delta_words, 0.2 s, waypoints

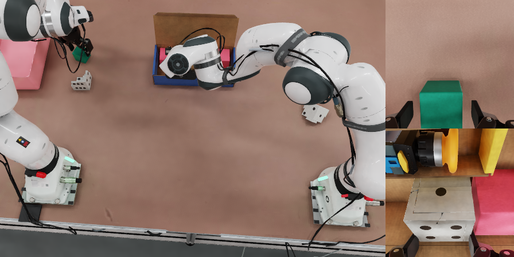R -19 1091 835, 3 70 71, -100 1 3, 67. L -464 1124 837, 1 100 0, 93 -1 -36, 76. Camera 1166, 1 92 39, 100 -2 0

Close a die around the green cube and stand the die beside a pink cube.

R right 2 near 2 tipaway 0 close 40 L up 1 near 1 tipaway 0
